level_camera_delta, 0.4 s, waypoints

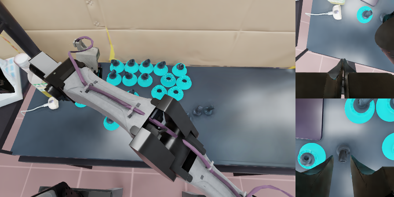R -196 509 291, 4 77 64, 99 3 -10, 28. L -329 321 195, -11 88 47, 97 0 22, 0. Camera 578, -2 89 45, 100 2 0

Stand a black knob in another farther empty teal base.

R499536498497500496499 L500500500
